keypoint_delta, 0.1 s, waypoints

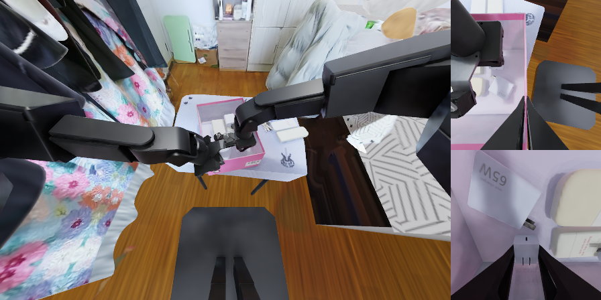R 66 450 272, 0 100 1, -22 -1 98, 37. L -13 377 166, 55 82 12, 19 1 -98, 2. Base. Camera 472, 0 87 49, 100 0 0

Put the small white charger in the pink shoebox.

R501480500503500480493500520 L500501501500498505502498496 B500500500
